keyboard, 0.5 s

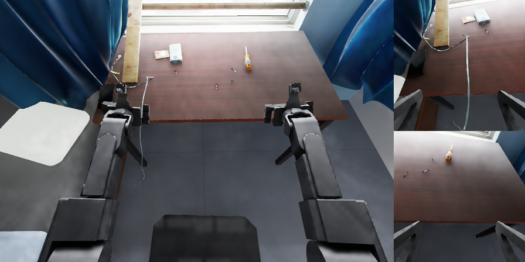R 299 509 393, 10 52 85, 99 -14 -2, 99. L -249 506 398, -8 51 86, 99 15 1, 99. Base. Camera 684, -2 87 50, 100 2 0

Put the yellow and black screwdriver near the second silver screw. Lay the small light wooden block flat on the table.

R> x1 L> x1 B 24 0 0.1
